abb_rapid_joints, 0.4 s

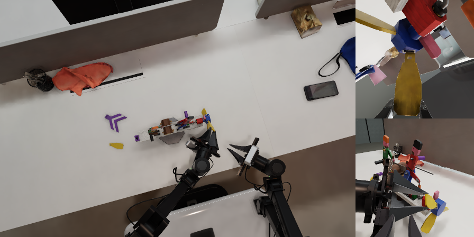R joints -9 54 15 36 -55 -4, 285 -202 204, 69 72 -6, 72 -69 0, 16. L joints -57 118 72 35 -21 -145, 374 -150 155, 79 -57 -21, 57 56 60, 27. Camera 277 27 1353, 16 -4 -99, -26 -97 0
T_ROB_R: MoveAbsJ [-9.1,54.2,15.1,36.1,-54.7,-3.5], vmax, fine, tool0;
T_ROB_R: g_MoveTo 16.0;
T_ROB_L: MoveAbsJ [-57.0,118.4,71.5,35.2,-20.6,-144.8], vmax, fine, tool0;
T_ROB_L: g_MoveTo 26.9;

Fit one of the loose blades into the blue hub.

T_ROB_R: g_MoveTo 16.8;
T_ROB_L: MoveAbsJ [-56.9,118.9,71.8,35.2,-20.5,-144.8], vmax, fine, tool0;
T_ROB_L: g_MoveTo 0.0;
